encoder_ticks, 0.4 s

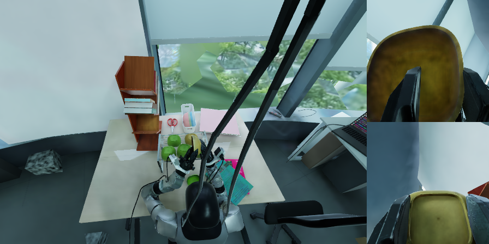R joints -44 -5 6 -27 84 4 1, 289 -33 416, 44 34 83, 89 0 -46, 48. L joints -60 41 -25 -47 -93 -9 39, 259 2 422, 59 -55 59, -81 -36 47, 29. Camera -115 66 1021, 67 -3 -74, -6 -100 -1
1551,1993,2113,1735,3000,2096,2058,48,1365,2518,1762,1518,995,1944,2495,29

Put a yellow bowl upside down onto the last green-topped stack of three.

1521,1909,2078,1714,3028,2146,1915,4,1526,2701,1866,1484,896,1980,2282,29
